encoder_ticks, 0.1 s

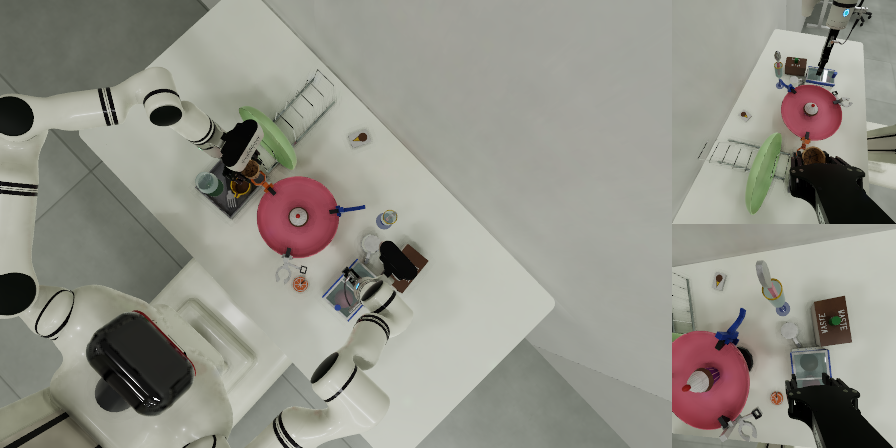R joints 95 81 -41 63 3 38 0, 375 -187 106, -1 13 -99, -7 -99 -13, 54. L joints -67 -61 -28 -72 59 -59 52, 398 163 213, 7 -35 -93, -97 -23 1, 41. Camera 368 -105 1354, 6 4 -100, 68 -73 1
3132,2972,1582,2767,2085,2484,2052,54,1287,1356,1724,1233,2725,1382,2639,41

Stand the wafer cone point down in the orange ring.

3153,3013,1556,2740,2069,2494,2075,55,1287,1356,1724,1233,2725,1382,2639,26
